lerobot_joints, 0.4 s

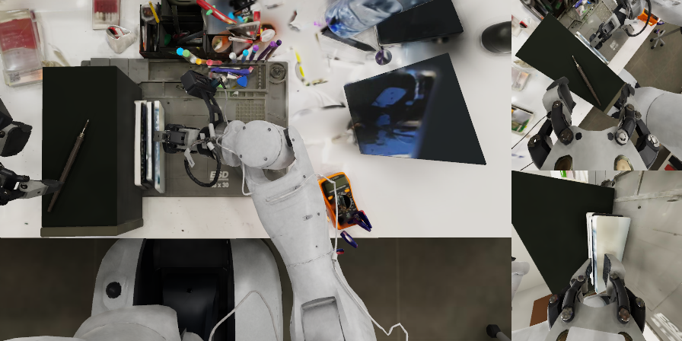R joints -71 -69 66 -84 -6 6 63, 387 -20 72, 13 86 -49, 2 -50 -87, 20. L joints 40 -25 -41 -131 2 8 -62, 323 110 270, 19 -56 -81, -73 -62 27, 85. Camera 288 -202 861, 4 -1 -100, 1 -100 1
{"right_j1.pos": -70.9, "right_j2.pos": -68.8, "right_j3.pos": 65.6, "right_j4.pos": -83.5, "right_j5.pos": -6.2, "right_j6.pos": 5.7, "right_j7.pos": 63.3, "right_grip.pos": 16, "left_j1.pos": 39.7, "left_j2.pos": -25.0, "left_j3.pos": -41.3, "left_j4.pos": -130.8, "left_j5.pos": 1.7, "left_j6.pos": 8.3, "left_j7.pos": -61.7, "left_grip.pos": 71}

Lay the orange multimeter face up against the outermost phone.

{"right_j1.pos": -71.4, "right_j2.pos": -66.5, "right_j3.pos": 66.7, "right_j4.pos": -86.8, "right_j5.pos": -5.9, "right_j6.pos": 7.4, "right_j7.pos": 64.6, "right_grip.pos": 16, "left_j1.pos": 39.7, "left_j2.pos": -25.0, "left_j3.pos": -41.3, "left_j4.pos": -130.8, "left_j5.pos": 1.7, "left_j6.pos": 8.3, "left_j7.pos": -61.7, "left_grip.pos": 71}
